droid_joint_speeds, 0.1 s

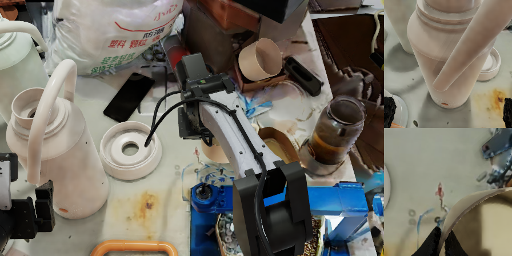R joints 19 109 96 -58 6 13, 420 -66 137, 34 1 -94, 7 -100 2, 7. L joints 43 39 66 -66 34 25, 190 236 307, 85 2 -53, 2 -100 -1, 94. Camera -95 -45 886, 57 0 -82, 0 -100 0

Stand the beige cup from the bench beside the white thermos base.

[0.22, -0.15, -0.18, 0.08, -0.01, 0.02, 1.00, 0.00, 0.00, 0.00, 0.00, 0.00, 0.00, 0.00]
